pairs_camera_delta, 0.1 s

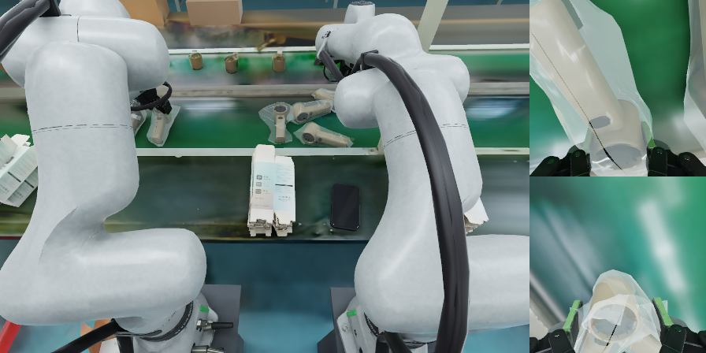R 308 -285 1071, 6 66 74, -43 69 -58, 74. L -395 -242 1066, 13 39 91, -92 -29 26, 47. Camera 717, -3 -59 -80

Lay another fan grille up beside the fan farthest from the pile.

R: position x=+0 y=-3 z=+8 rotation rx=+1.2 ry=+0.0 rz=+0.7 grip=-41 | L: position x=-2 y=-5 z=+4 rotation rx=+2.0 ry=+0.5 rz=+0.8 grip=+24
